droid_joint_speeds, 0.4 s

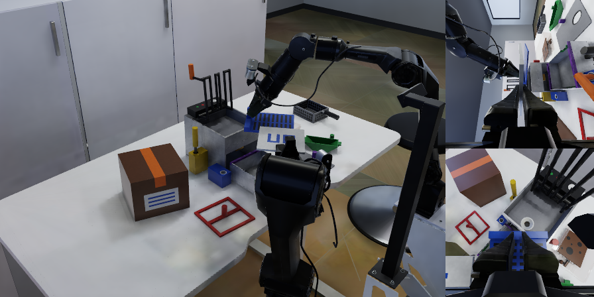R joints 30 104 -101 7 60 -11, 399 -25 204, 41 34 -85, 63 -78 0, 12. L joints -65 64 -12 -35 -56 110, 218 61 195, 80 -60 0, 0 1 -100, 5. Camera -366 801 762, 63 -58 -52, -68 -73 0

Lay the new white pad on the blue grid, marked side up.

[0.00, 0.00, 0.00, 0.00, 0.00, 0.00, 1.00, 0.07, 0.48, -0.29, 0.16, -0.14, -0.17, 1.00]
